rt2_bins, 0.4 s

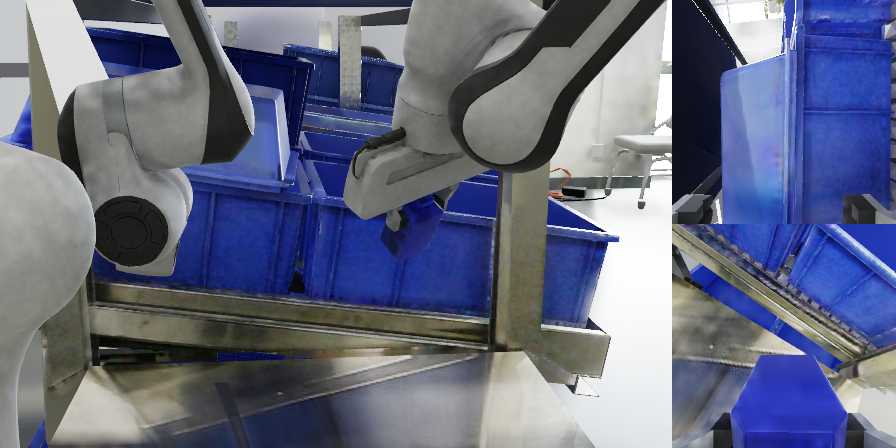R 386 -93 249, 45 4 -89, 48 -86 20, 48. L 502 209 268, 100 2 -2, -2 15 -99, 78. Camera -470 73 451, 97 -8 -24, -8 -100 0

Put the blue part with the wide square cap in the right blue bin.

0 165 120 133 126 107 131 237 128 128 128 128 128 128 0
